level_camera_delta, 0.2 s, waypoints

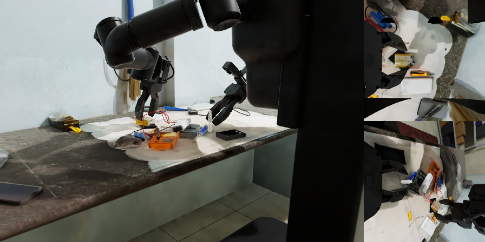R 120 307 1177, -66 70 -27, -37 1 93, 49. L -157 314 1258, -22 97 12, 49 0 87, 75. Camera 351, 0 25 97, 100 0 0

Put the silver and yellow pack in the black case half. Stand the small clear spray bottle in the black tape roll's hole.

R489498496500500500495 L501501500501499501495
